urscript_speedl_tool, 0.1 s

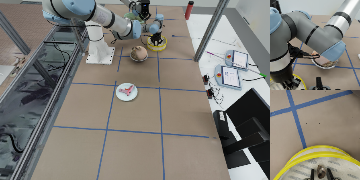R 231 952 1283, 2 100 6, -95 0 33, 31. L 101 735 1352, 1 61 -79, -100 0 -1, 0. Camera 995, 0 82 58, 100 0 0

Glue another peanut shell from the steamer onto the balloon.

speedl(in_tool([0.001, 0.002, -0.008, 0.00, 0.00, 0.00]), a=5) # right
rq_move(254) # right
speedl(in_tool([0.000, 0.000, 0.000, 0.00, 0.00, 0.00]), a=5) # left
rq_move(255) # left
